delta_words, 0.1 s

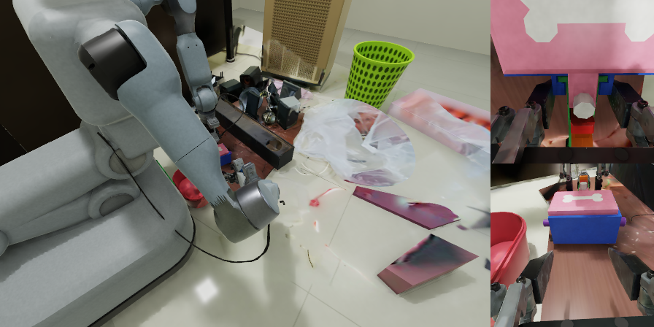R -81 800 706, -51 42 75, 83 0 56, 60. L -177 842 883, -2 100 5, -87 0 -49, 48. Camera 893, 0 74 68, 100 0 0

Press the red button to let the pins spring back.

R open 1 L left 1 up 17 away 1 tipaway 0 close 43
